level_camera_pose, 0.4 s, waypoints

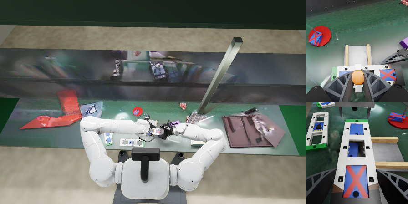R 44 1324 483, -77 62 18, 24 2 97, 62. L -45 1198 504, 13 87 47, 97 0 -26, 18. Camera 1377, 0 86 51, 100 1 0
R511831371423562518524502597062 L489800376513587547597500474018

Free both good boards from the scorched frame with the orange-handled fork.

R522836378423561520525500597048 L491810386514586549597498475003
